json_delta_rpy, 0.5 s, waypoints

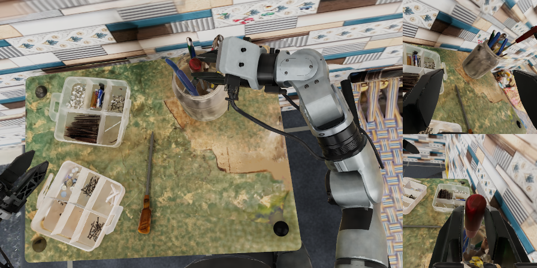R 396 37 298, 27 92 -28, 96 -23 18, 19. L 279 348 232, 76 -63 -16, -43 -67 60, 72. Camera 148 -9 848, 24 9 -97, -7 -99 -11

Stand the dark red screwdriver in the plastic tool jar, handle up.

{"right": {"position": {"x": 9.3, "y": -0.2, "z": -55.6}, "rotation": {"roll": -0.6, "pitch": 1.1, "yaw": -1.0}, "grip": 0.00}, "left": {"position": {"x": 0.0, "y": -0.3, "z": 0.1}, "rotation": {"roll": 0.0, "pitch": 0.0, "yaw": -0.1}}}
